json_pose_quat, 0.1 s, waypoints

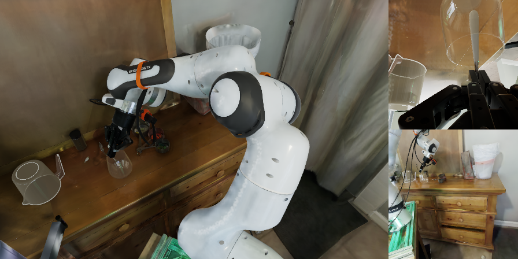R 190 501 141, -63 14 -76, -25 -97 3, 8. Camera -198 -13 860, 62 30 -73, 42 -91 -1
{"arm": {"position": [0.190, 0.501, 0.141], "rotation": [0.030, -0.931, 0.124, 0.342], "gripper": 0.008}}

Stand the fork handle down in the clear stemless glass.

{"arm": {"position": [0.189, 0.502, 0.130], "rotation": [0.042, -0.934, 0.111, 0.337], "gripper": 0.000}}
